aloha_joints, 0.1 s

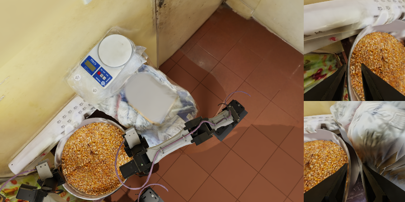R joints 73 138 121 -72 53 89, 265 101 133, 77 -22 -60, -28 -96 -1, 32. L joints 32 108 79 -44 34 47, 395 446 124, 50 -35 -79, -39 -91 16, 32. Camera 91 108 1303, 18 -16 -97, -70 -71 -2
[0.556, 1.879, 1.378, -0.770, 0.596, 0.814, 0.36, 1.274, 2.405, 2.115, -1.258, 0.926, 1.557, 0.36]

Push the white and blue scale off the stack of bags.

[0.580, 1.750, 1.502, -1.002, 0.622, 0.844, 0.53, 1.292, 2.196, 1.981, -1.080, 0.946, 1.162, 0.43]
